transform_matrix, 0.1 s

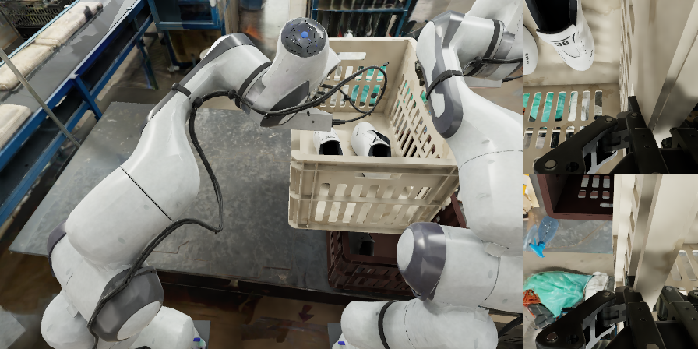R 593 -446 632, 46 -4 -89, 6 100 -2, 14. L 499 -76 621, 55 -7 -83, 10 99 -2, 14. Camera -113 -7 1112, 61 3 -79, 2 -100 -2
right matrix: -0.886 0.058 0.461 0.593 0.044 0.998 -0.042 -0.446 -0.462 -0.016 -0.887 0.632; gripper: 0.014
left matrix: -0.827 0.104 0.553 0.499 0.078 0.994 -0.071 -0.076 -0.557 -0.016 -0.830 0.621; gripper: 0.014

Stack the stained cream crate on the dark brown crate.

right matrix: -0.868 0.076 0.491 0.578 0.066 0.997 -0.038 -0.485 -0.493 -0.001 -0.870 0.627; gripper: 0.000
left matrix: -0.818 0.078 0.570 0.493 0.060 0.997 -0.050 -0.113 -0.572 -0.006 -0.820 0.621; gripper: 0.000
